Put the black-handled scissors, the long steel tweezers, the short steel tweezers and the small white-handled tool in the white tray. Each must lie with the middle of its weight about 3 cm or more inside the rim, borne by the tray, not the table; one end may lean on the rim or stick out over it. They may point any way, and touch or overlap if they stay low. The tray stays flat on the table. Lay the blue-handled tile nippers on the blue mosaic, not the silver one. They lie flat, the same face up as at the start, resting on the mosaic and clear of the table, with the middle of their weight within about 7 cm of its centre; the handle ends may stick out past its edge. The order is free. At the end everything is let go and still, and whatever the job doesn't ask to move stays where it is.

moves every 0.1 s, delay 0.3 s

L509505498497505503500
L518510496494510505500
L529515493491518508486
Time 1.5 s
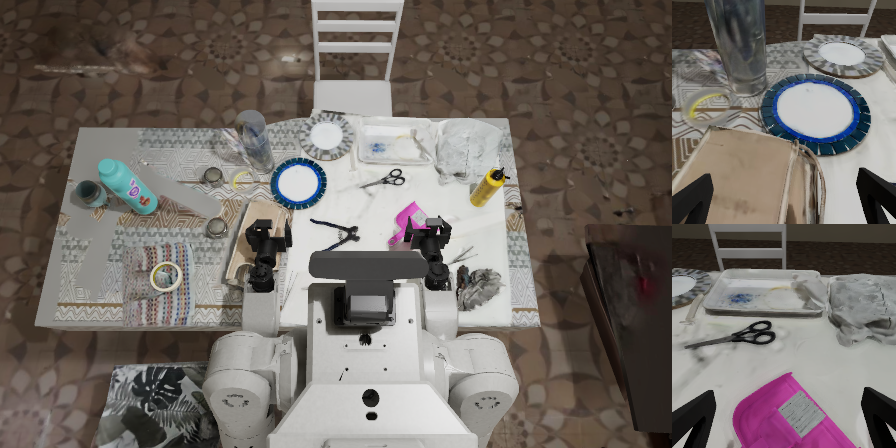C570 R569818374497535594600501503089e567808215 L452819371502538592600498499089e456807212

L534518491489522511486
L537519490487526513474
L537518491487527513483
L537519492487529512476e432498544
L538521491486531512486e431495555
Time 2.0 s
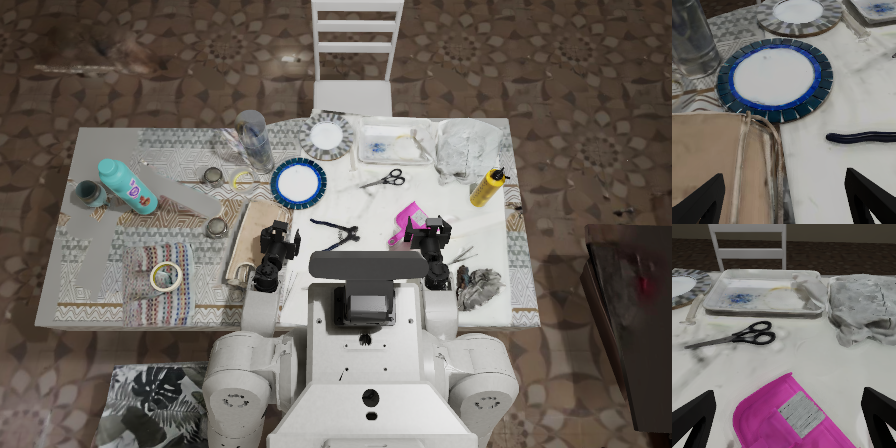C570 R569818374497535594600501503089e567808216 L464827367518552583597506475070e443807214

L537521491486532512492e434493564
L535520492486533512500e438491572
L529517496488530511500e449491572
L524515498489527510500e459490571
L519513500491522508500e470491562
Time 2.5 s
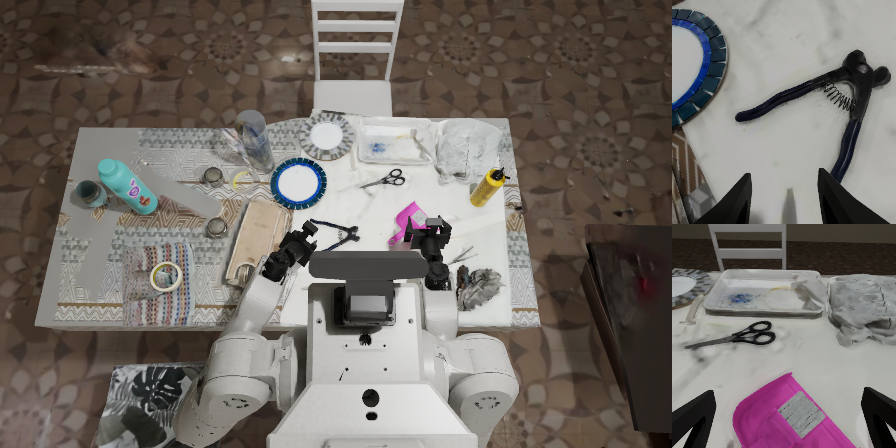C570 R569818374497535594600501503089e567808216 L485836361543572554572508432041e417806233

L515511501492518507500e478492554
L508507504495512505500e486494539
L503503507498507504500
L499501505500503502500
L498501502
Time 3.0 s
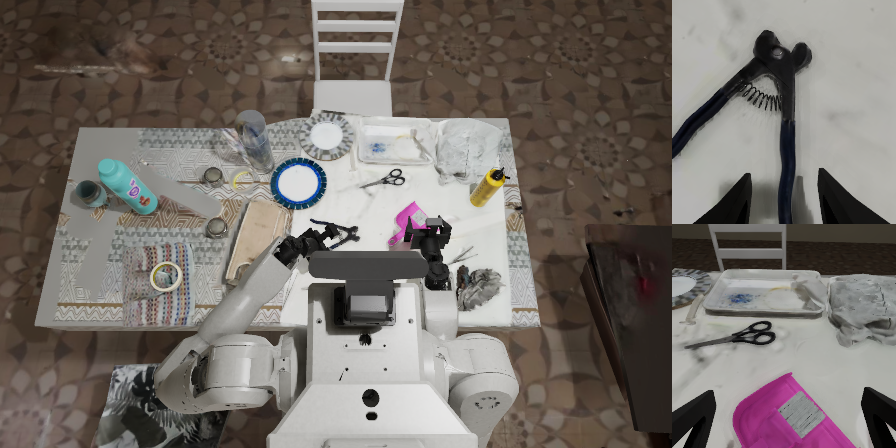C570 R569818374497535594600501503089e567808216 L495842358549582530548503412041e405803252

L499501500
hold
hold
hold
hold
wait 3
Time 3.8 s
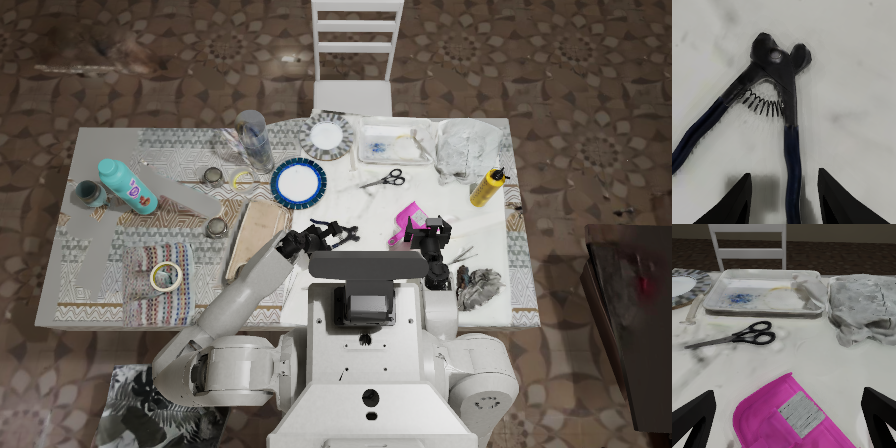C570 R569818374497535594600501503089e567808216 L496842360548583527544503411041e404803258

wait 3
L507507501
L515513503
L515518503
L513517504
L505515503
L501513503
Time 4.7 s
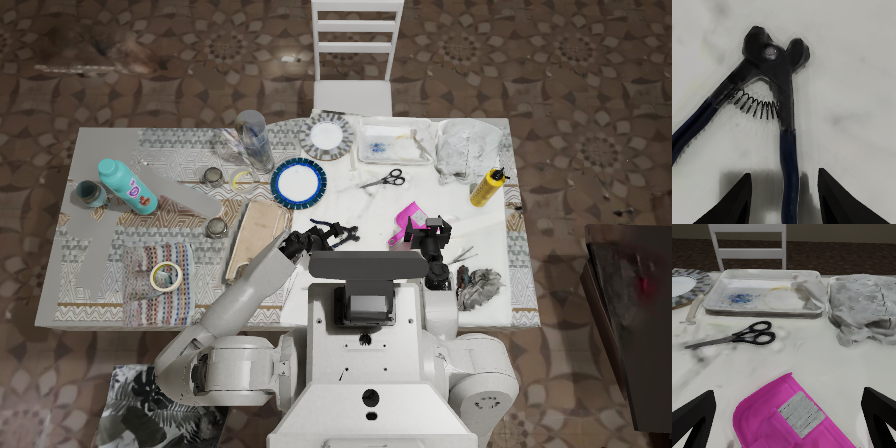C570 R569818374497535594600501503089e567808216 L499847360548584526544502410041e406804259

L500509502
L500509501
L501506500500500500486e509504494
L501506500500500500486e509505494
L503503498500500499465
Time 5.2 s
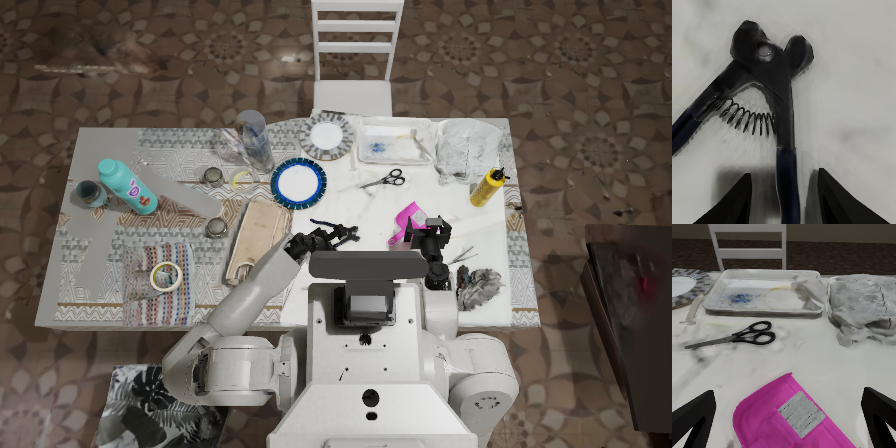C570 R569818374497535594600501503089e567808216 L500852361548584526544503410041e409805259

L502501499500500500474
L501502499500499500485
L501501499500500500485
L501501498500500500485
L501497499
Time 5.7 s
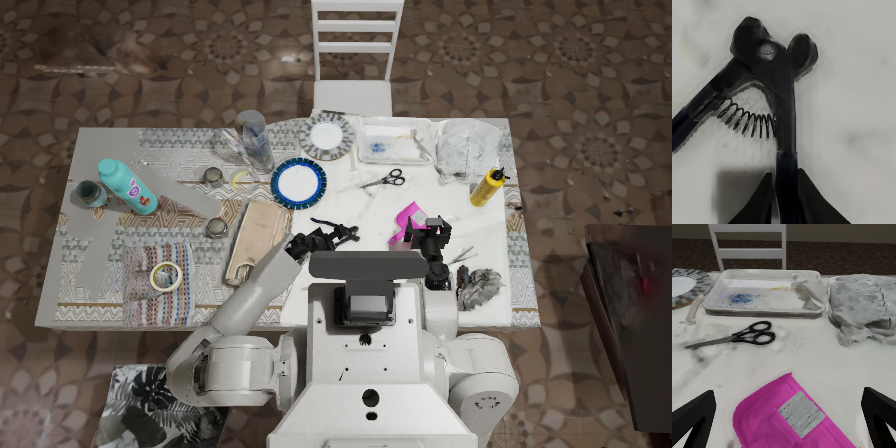C570 R569818374497535594600501503089e567808216 L500854362548583527544504410016e411806258

L501492498
L500486499
L501479500
L502478501
L502479505
L501485505
L501490504e504502499
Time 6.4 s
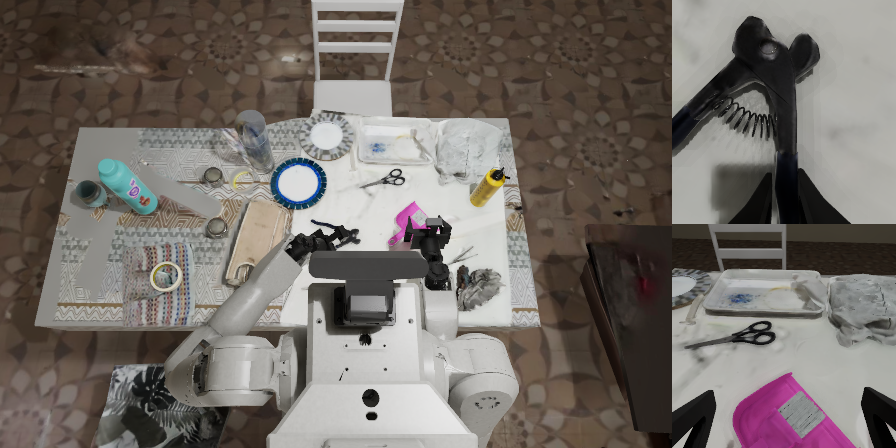C570 R569818374497535594600501503089e567808216 L500851359547585525544501410016e410806258

L502494503e505502498
L501495503
L504495502
L503495502
L503495502
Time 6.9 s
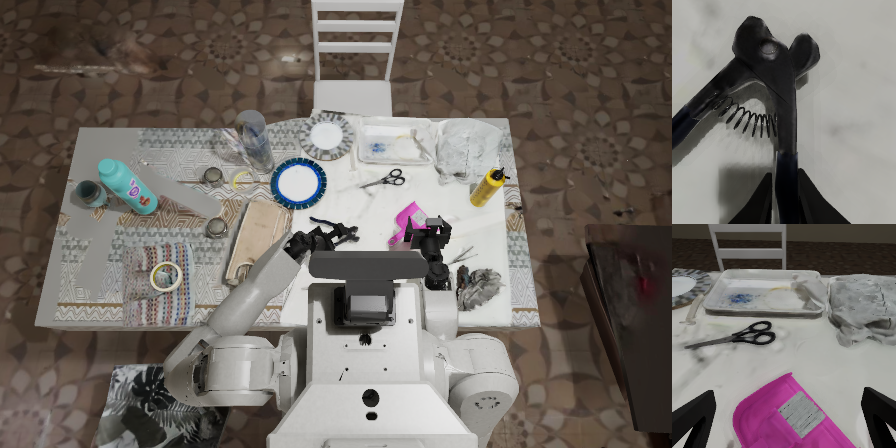C570 R569818374497535594600501503089e567808216 L500848360547585525544502410016e410806258

L503495502
L503495502
L503495502
L502496502
L500498501
L500498501
L500498502
hold
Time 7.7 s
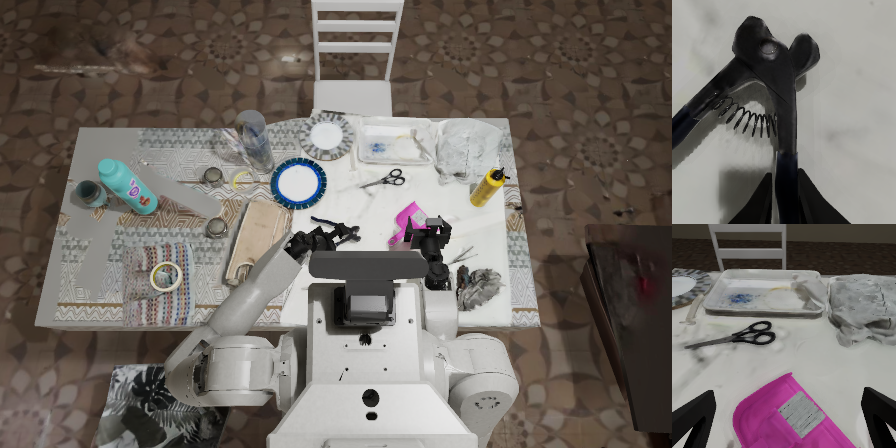C570 R569818374497535594600501503089e567808216 L500847360548584526544502410016e410806259

hold
L495489508500502500490
L489479514501504500490
L475476532502507500490
L463480548503508501490
L456489559502505502490
L454495564502502502490
L458499561500502501490
L462502559
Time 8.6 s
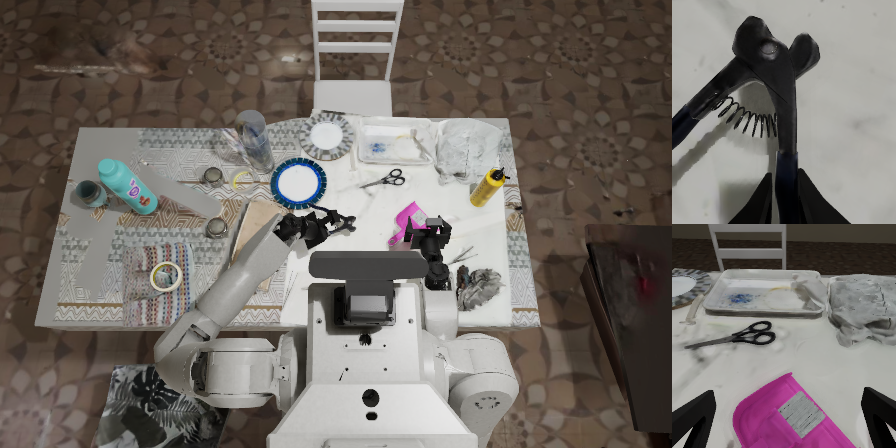C570 R569818374497535594600501503089e567808216 L493839371552583520534502406016e403801270

L464506556500501501490e506492535
L465509552500501501490e509493533
L475516539500502500490
L483520529
L491522515
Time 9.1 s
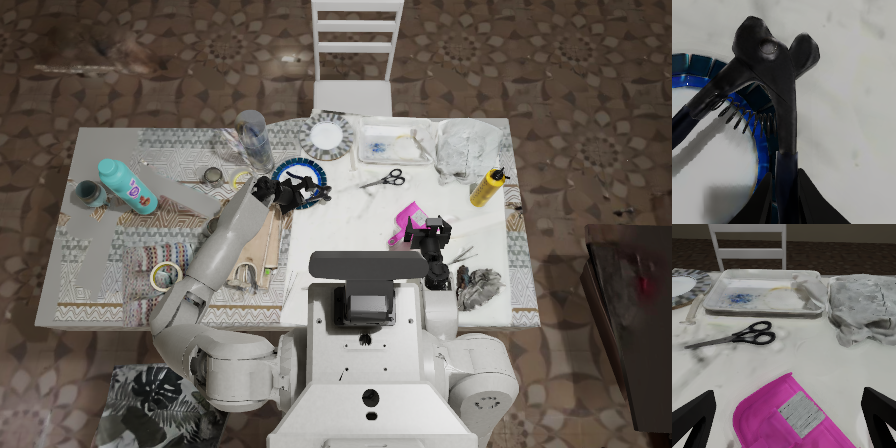C570 R569818374497535594600501503089e567808216 L473841399551584518530502405016e401796288

L495522507499501501490
L499515502
L499508502
L498503503500499500516
L497503502500499500516
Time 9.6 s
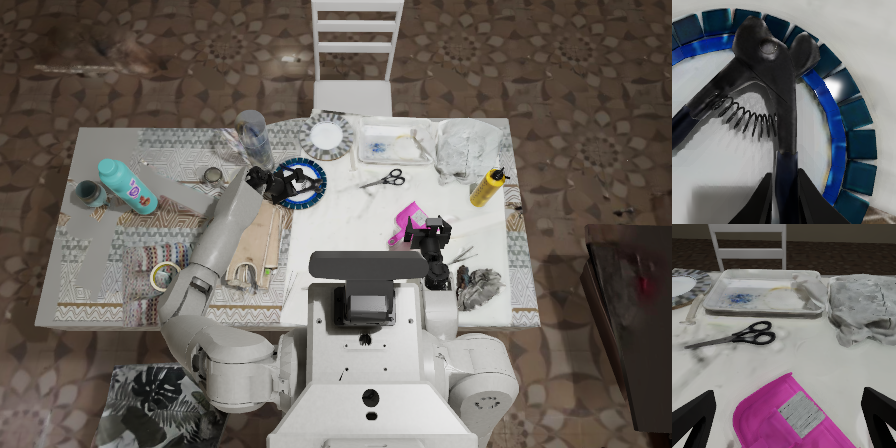C570 R569818374497535594600501503089e567808216 L467851408552584516527502404016e405795296

L498503501500499500514
L497504499
L497504498
L497504498
L497504498
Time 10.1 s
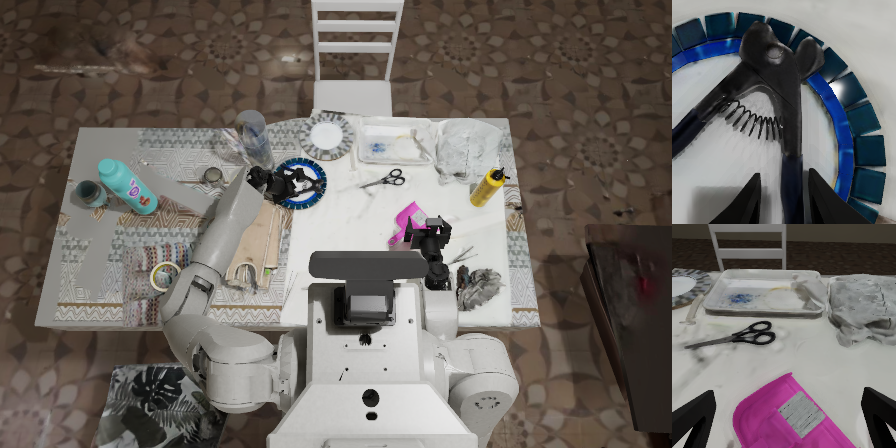C570 R569818374497535594600501503089e567808216 L467851409553583517527503404030e406795296

L497505498
L497505498
L497503499
L498503499
L499502499
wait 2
R499503507497495497500 L498488498
R497506513494491493500 L497474496
R498508525490484487500 L486464480
R497508532489479484500 L473462466
R496510538487474482500e586502566 L465468455
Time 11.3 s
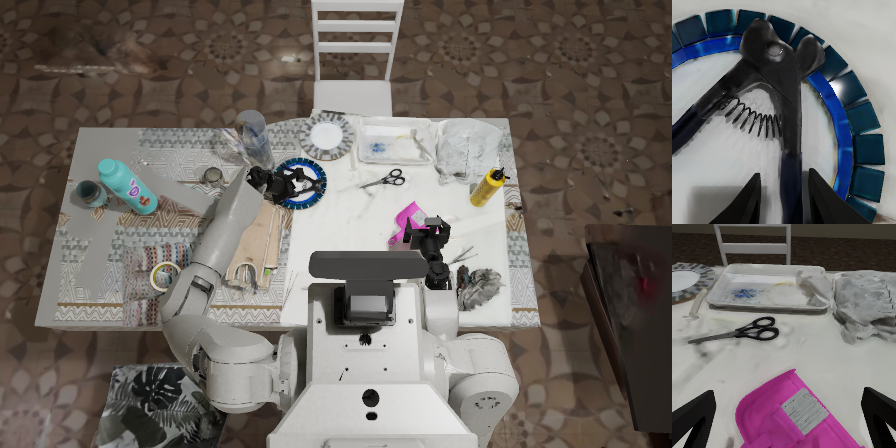C570 R568819374494538592600499507089e570809218 L467850408552584517528502404030e404795295

R498513541486470480500e596493580 L466477451
R499515545484466478500e603482593 L475481459
R500517549483462476500e607470607 L482484466
R503518553482458474500e607458621 L489488477
R507519557481454472500e601446632 L493490484
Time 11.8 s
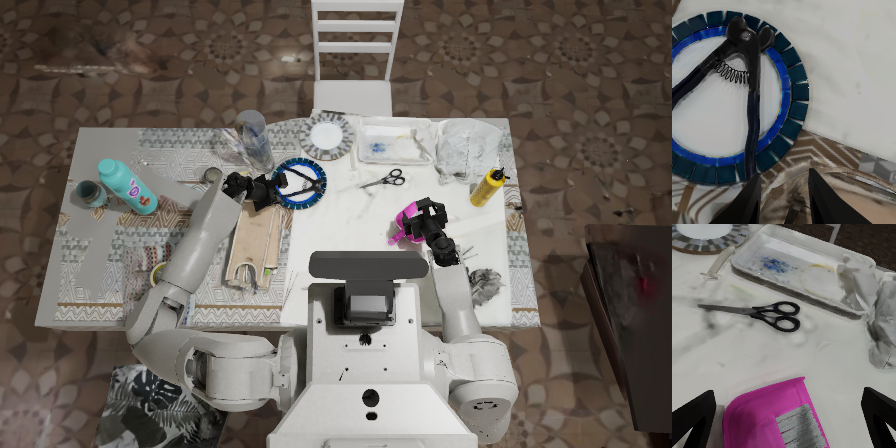C570 R565823385477554581592485536089e594811236 L454831393552583519529504404030e389788282

R511521560480450472500e591437640 L496496492
R515523563479446471500e577431648 L499499496
R518522561480447472500e563431644
R524521558481449472500e552432637 L502500498
R528520558481449472500e541432634 L502499499
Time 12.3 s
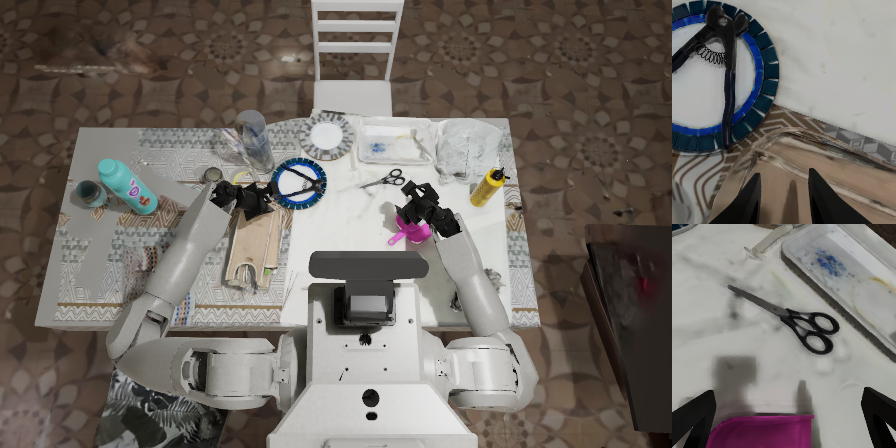C570 R557828396461567563571478567089e614806261 L450826385552584518528503404030e382783274

R533519556481451473500e531434627
R535518556481450473500e519435626
R537515552483453475500e512439616
R537515553483451475500e500440617
R538511549484456476500e495445606
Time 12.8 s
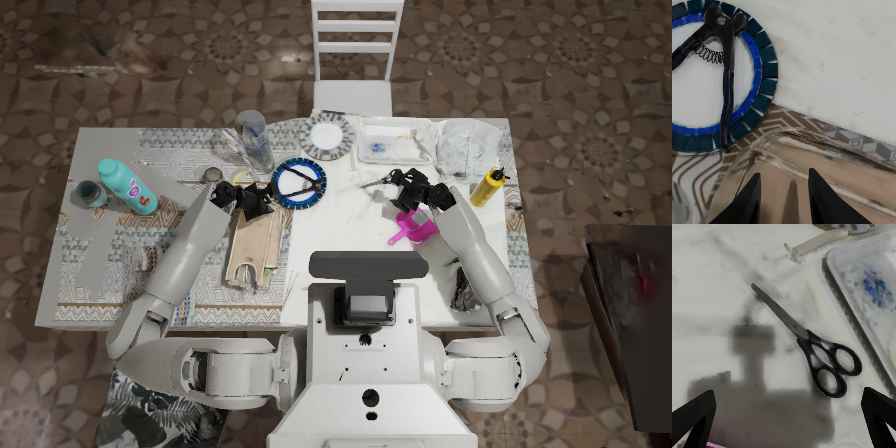C570 R552832406451575544544478587089e621798283 L450827385552584518528503404030e382783274

R537510549484454477500e484446606
R534508549484453478500e473447607
R531506547485455480500e466450601
R526504544485457482500e460452595
R523500539487463484500e462457582
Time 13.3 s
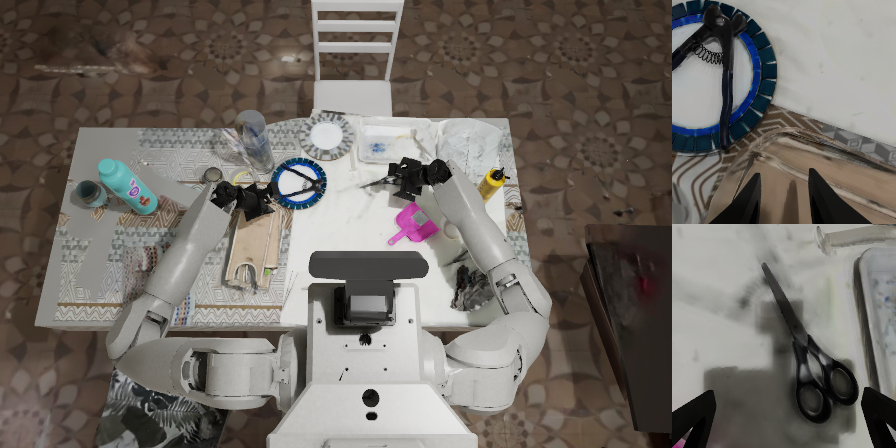C570 R553838414451584521512483598089e621790303 L450827384552584518528503404030e382783274

R521497534489469486500e466461570
R519493529493477489500e473468554
R515491522496484492500e481476537
R509491516498492496500e489485522
R502493509
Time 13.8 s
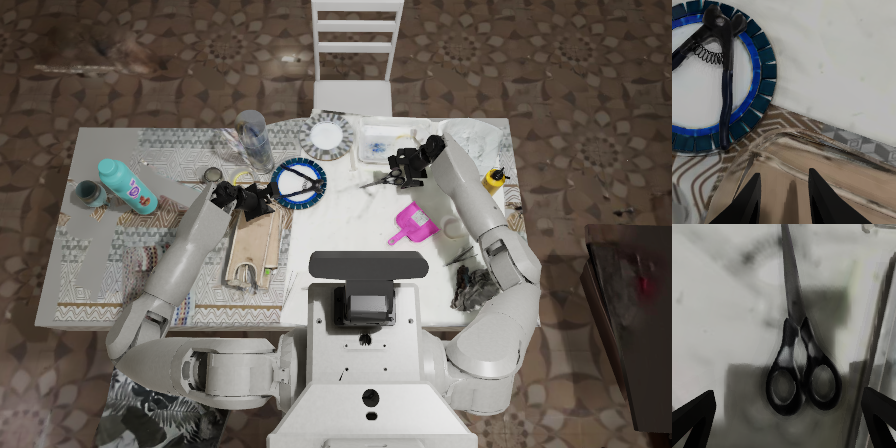C570 R556841422459591495478495597089e614781322 L450827384552584518528503404030e382783274

hold
R500504497
R500503497
hold
hold
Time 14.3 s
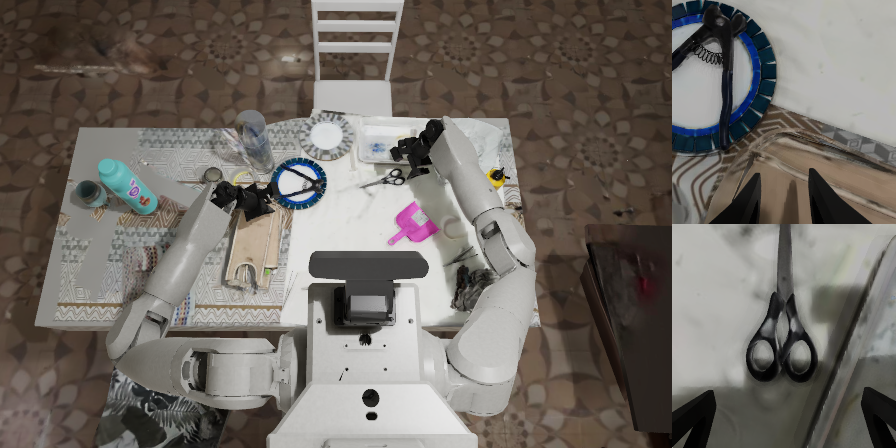C570 R559838428465593489468499595089e609776331 L450827384552584518528503404030e382783274

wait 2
R493508497
R486516494
R485524493
R487527494
R494522497
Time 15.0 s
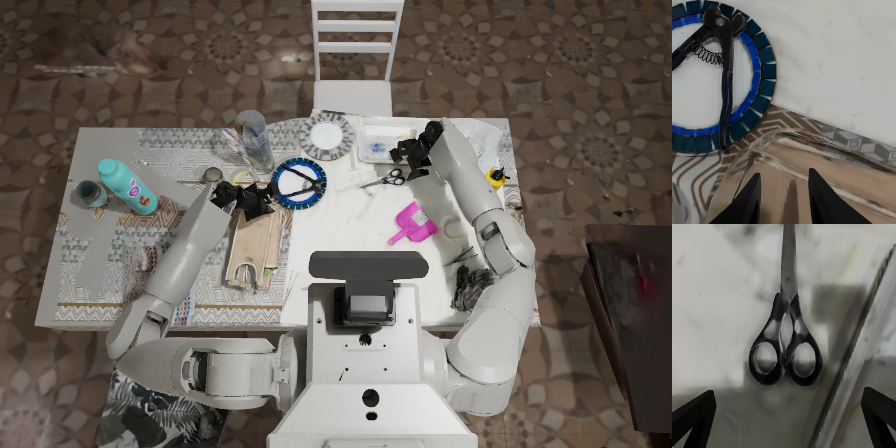C570 R558841427464593489468499595089e609777331 L450827384552584518528503404030e382783274

R498515500
R500510501
R500508502
R500506501
R498505501
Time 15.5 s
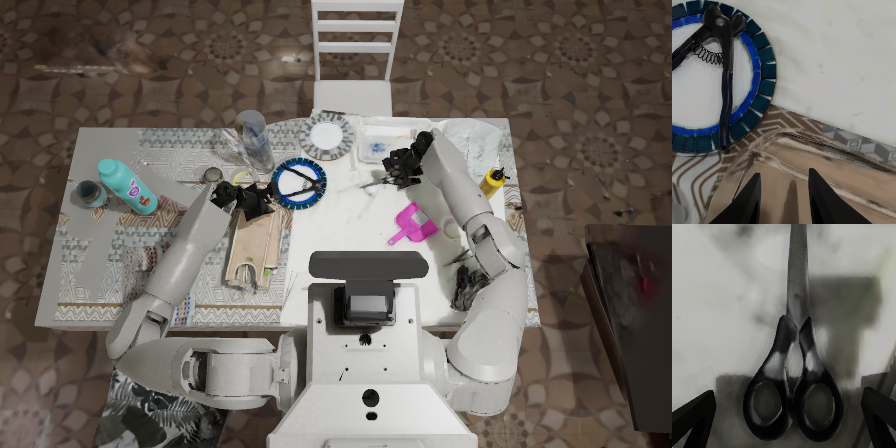C570 R554851425464593488468500595089e605780330 L450827384552584518528503404030e382783274

R498504501501499500489
R499505501501500500489
R499503501500500500460
R499502501501500500460
R498502503502500500460
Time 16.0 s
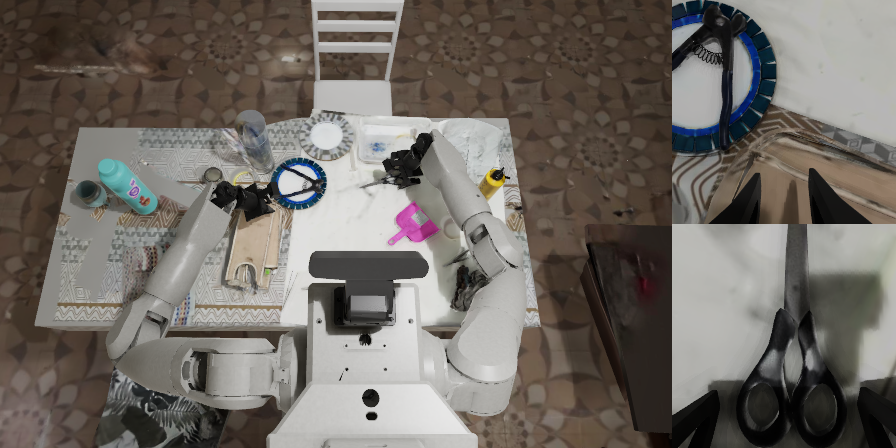C570 R555853425465593488467500595081e604780330 L450827384552584518528503404030e382783274

R499502501501500500460
R500502500500500500460
R500502500500500500460
R500498500
R500493500
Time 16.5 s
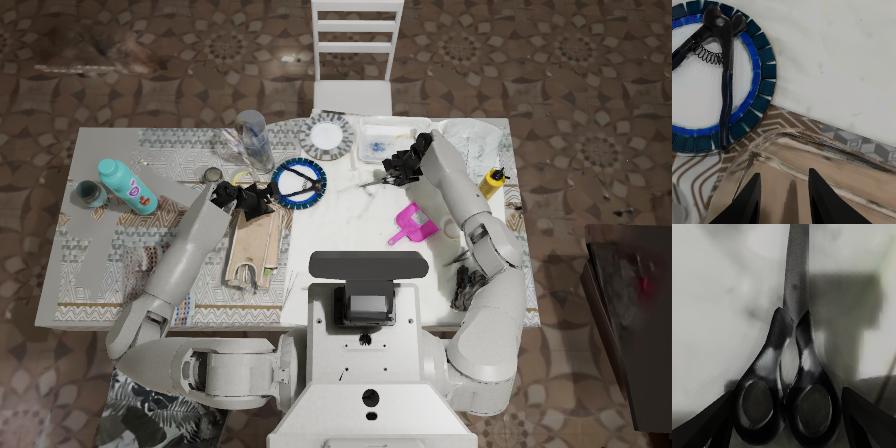C570 R555853425464593488467499595064e604780330 L450827384552584518528503404030e382783274

R500486500
R500480500
R503482501
R504484503
R502489503
R500494503
R500497502
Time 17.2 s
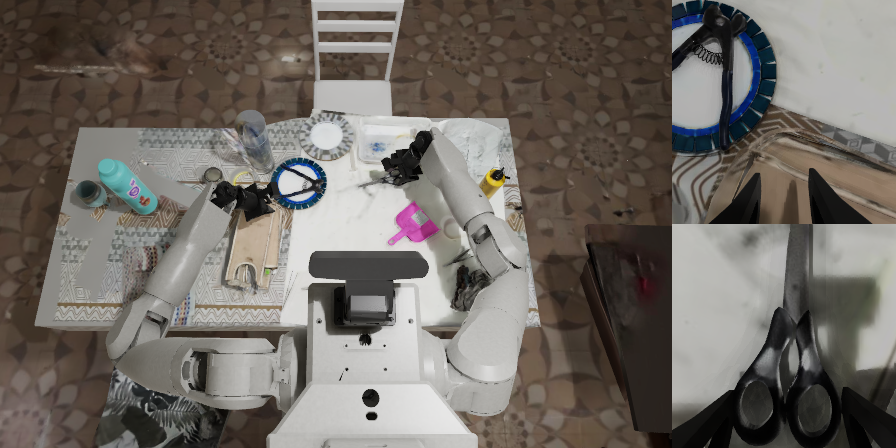C570 R554848424465593487467500594064e606779330 L450827384552584518528503404030e382783274

R500497502
R500497502
R500498502
R500497502
R500497502
R500498502
R500498501
R501498501
R500498501
R501498501
R501498502
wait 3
R501488506500506500490
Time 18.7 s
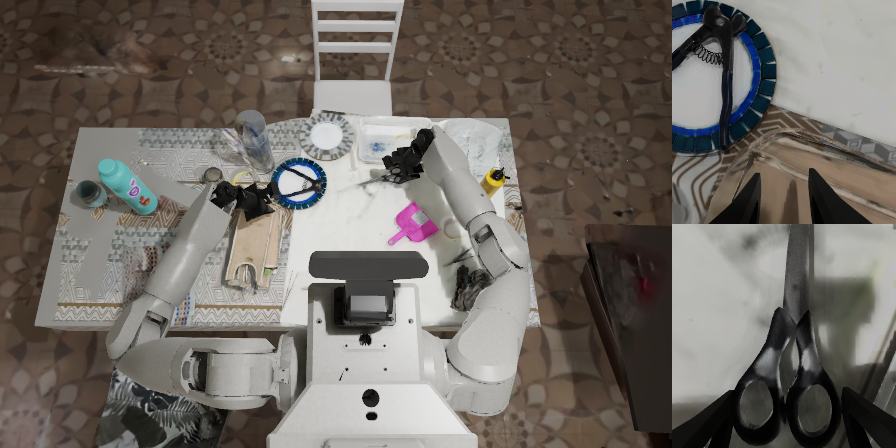C570 R554846425465593488467500594064e607779330 L450827384552584518528503404030e382783274

R502477511500511500490
R505471524502519501490
R507472534503526501490
R507487544505529499490
R506501549506529496490
R502512543504526495490
R495515533503523497490
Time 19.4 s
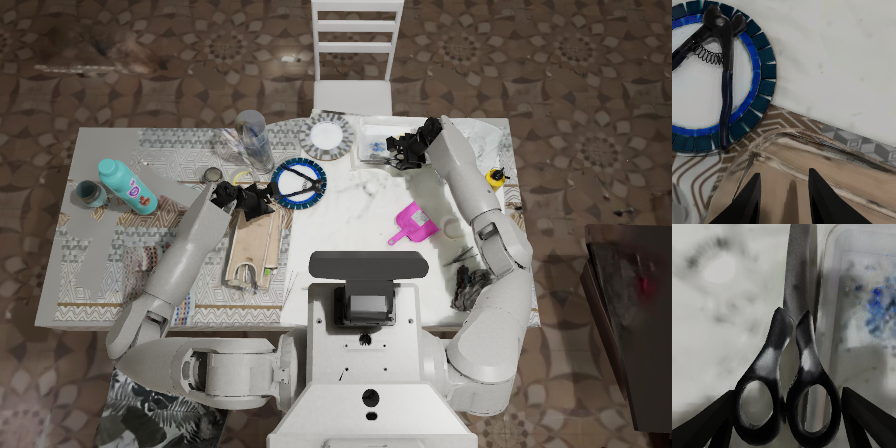C570 R557835436462593502499497600064e607777331 L450827384552584518528503404030e382783274

R494521523502519499490
R497526517501515499490
R498527508500509499490
R497523503500504500490
R497514501
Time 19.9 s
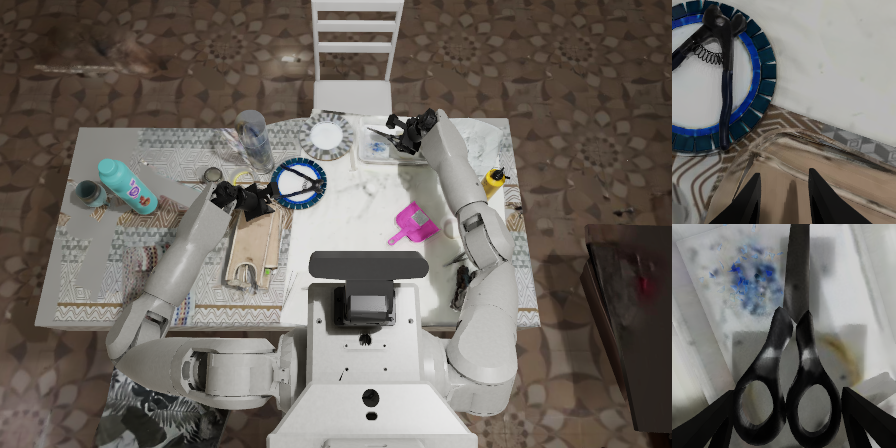C570 R559841454473594524540488591064e596777336 L450827384552584518528503404030e382783274

R498508500
R499504501500500500516
R499502501500500500516
R498501501500500500515
R498500501
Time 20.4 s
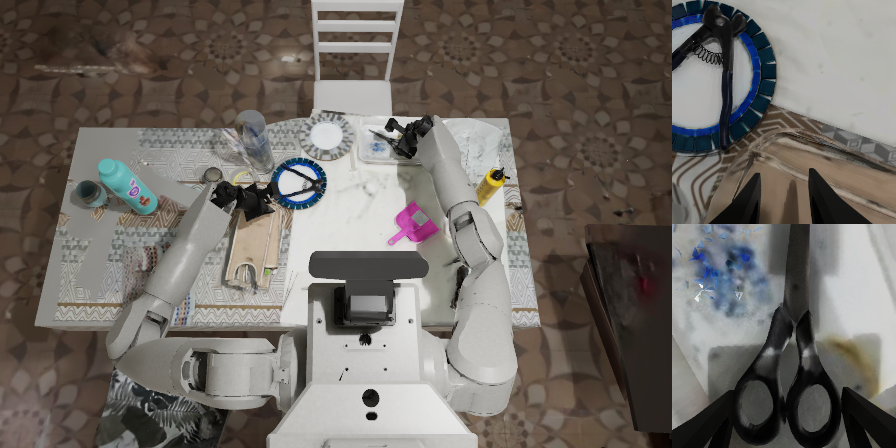C570 R560849455476594524546489588064e590779337 L450827384552584518528503404030e382783274

R498501500
R498501500
R498501500
R498501500
R498501500
R498501500
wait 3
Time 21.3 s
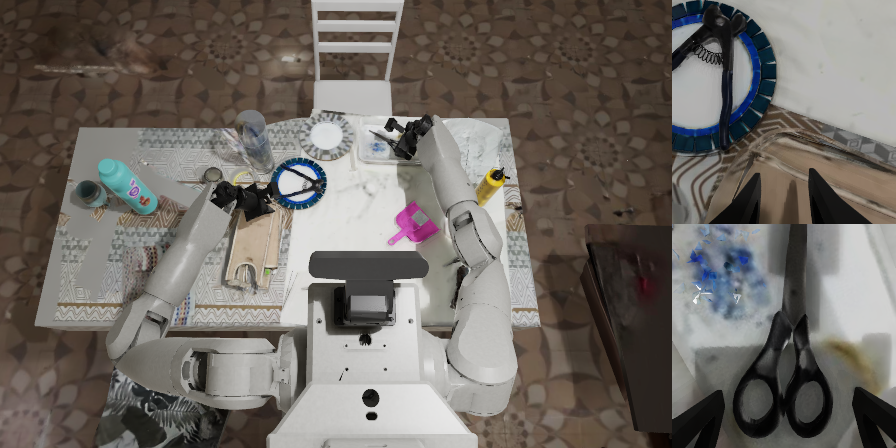C570 R559850455476594524546489588078e590778337 L450827384552584518528503404030e382783274

hold
R497488495500498500500
R493475490500497499500
R481467474499491497500
R476469460498486495500
R468478448497482494495
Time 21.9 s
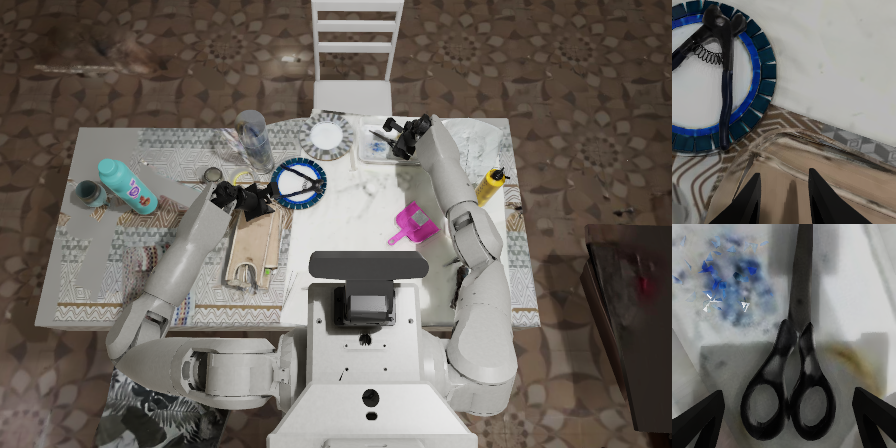C570 R557847454475594524545489589078e591779337 L450827384552584518528503404030e382783274

R465486443497480494495
R462491441497479495488
R461492442497479495492
R461494443497479496488
R460495443497479497492
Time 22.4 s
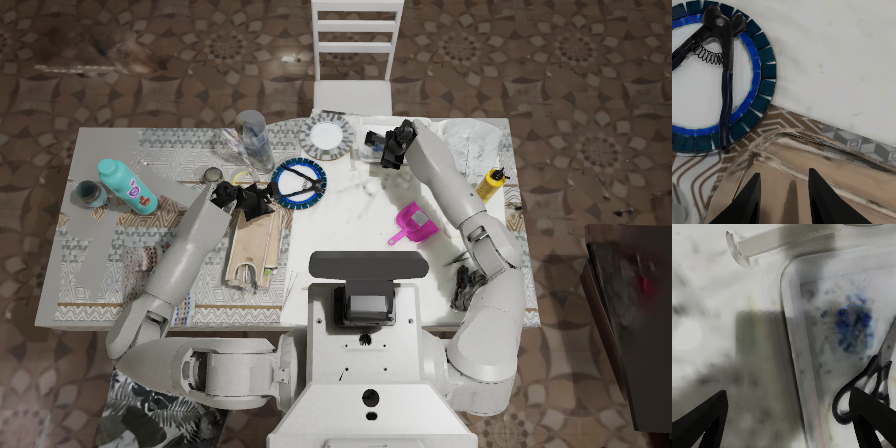C570 R541834433477596513517490598072e603780330 L450827384552584518528503404030e382783274

R461496443497478497488
R461498442496478497492
R460499442496478498488
R459498445497478499492
R456499443496477500487
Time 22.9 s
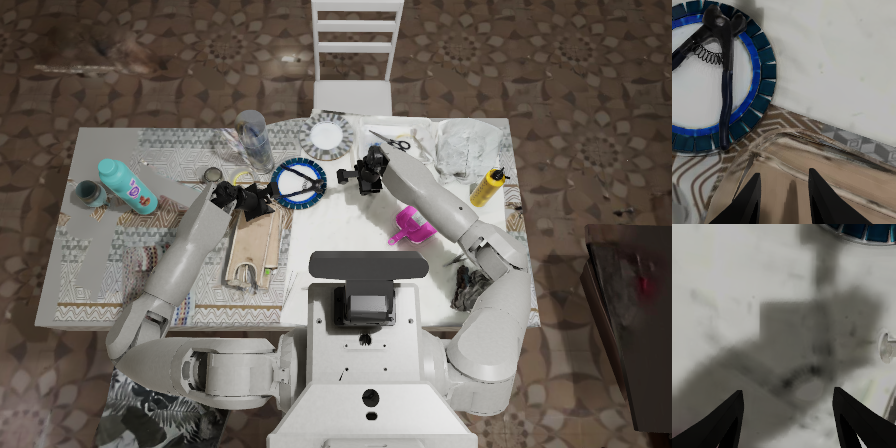C570 R520832403481598499479497598052e607781327 L450827384552584518528503404030e382783274

R454501441496476501491
R455502442496476502500e484499509
R456502441496477502500e482497512
R458500445497478503500
R456499447498478504500
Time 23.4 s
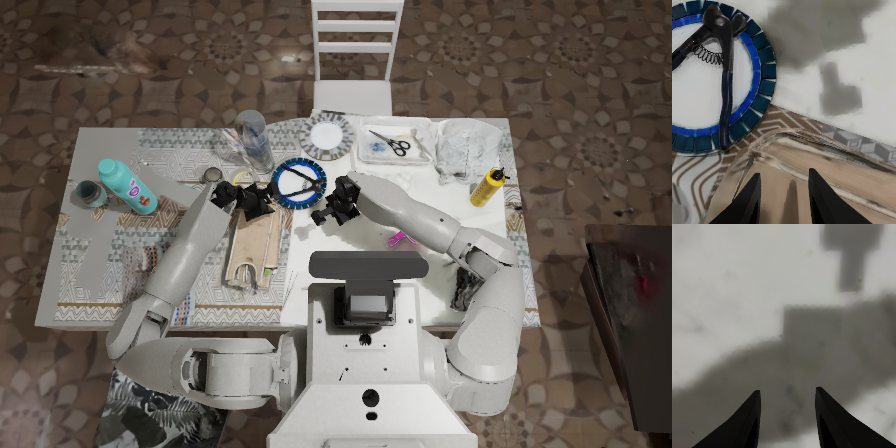C570 R500834374486598485443505582033e601783328 L450827384552584518528503404030e382783274

R456503444497478504500
R457506442497478504500e469501509
R462506448498481504500e472498511
R468502460499484503500
R474498475500488504500
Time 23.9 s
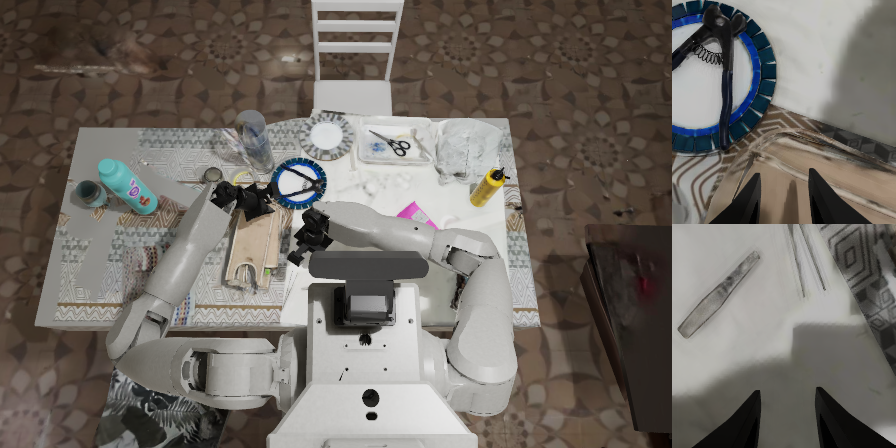C570 R480837345489596475416505554033e590785331 L450827384552584518528503404030e382783274

R479501476500490503500
R487504481499493501500e488497505
R492503487499495501500e492495506
R497500497
R499498503
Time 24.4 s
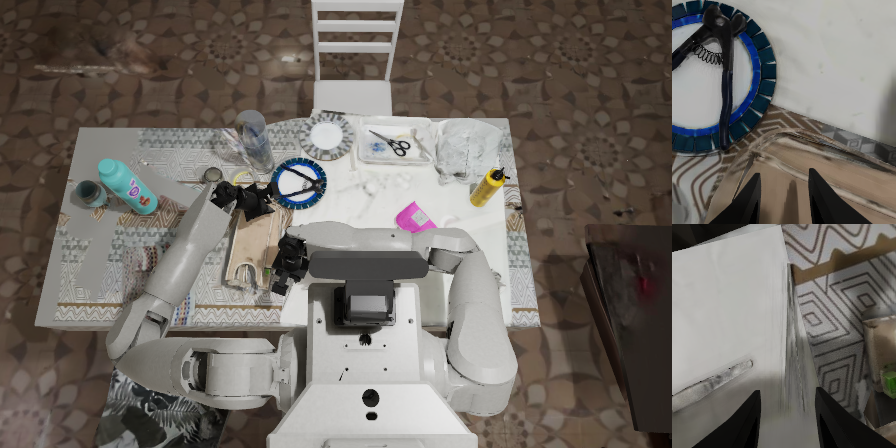C570 R466838327491595470405501532033e579786333 L450827384552584518528503404030e382783274

hold
hold
hold
R498510497500499500493
R496519494501498500493
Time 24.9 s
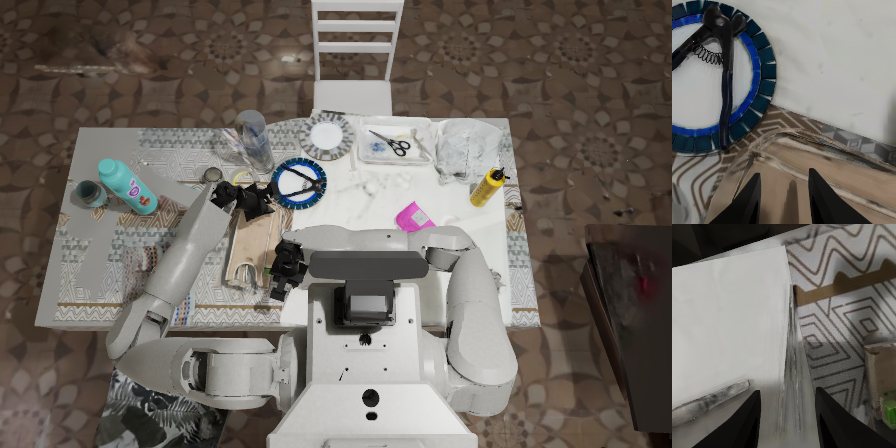C570 R465839324491595469404501528033e577785334 L450827384552584518528503404030e382783274

R497525495
R498527491
R499521495
R500515499
R500510499e498509490
R499508499e498510489
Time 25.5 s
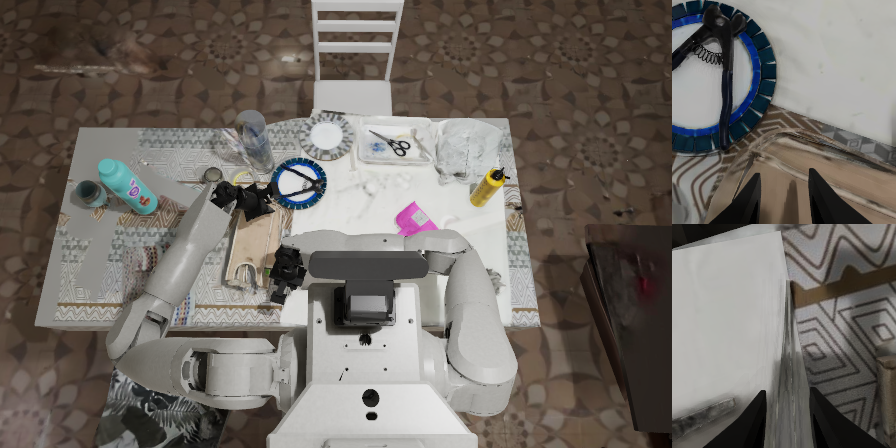C570 R464848323491595470404500527026e576787332 L450827384552584518528503404030e382783274

R500508495
R500507496
R500504499499499500473
R501503499499499499473
R499503500500501500487
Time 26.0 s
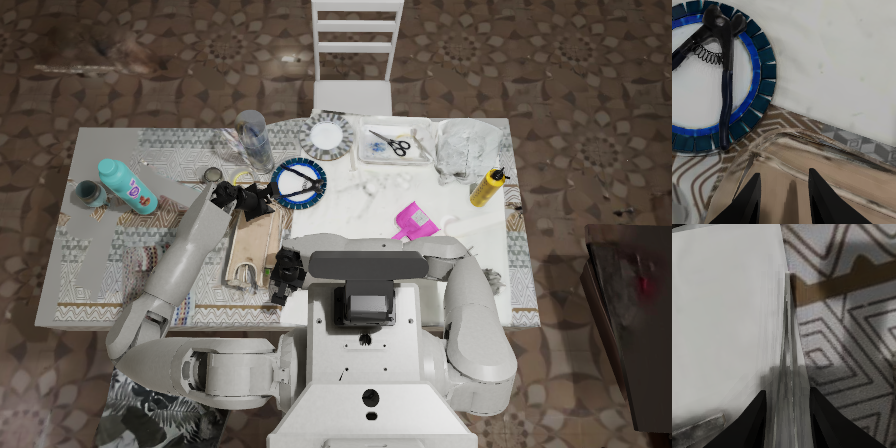C570 R463853324491595470404500527026e575791329 L450827384552584518528503404030e382783274

R500503499500501500487
R500503499500500500487
R500498500
R500494500
R500487499
R500482499
R501482500
R501484502
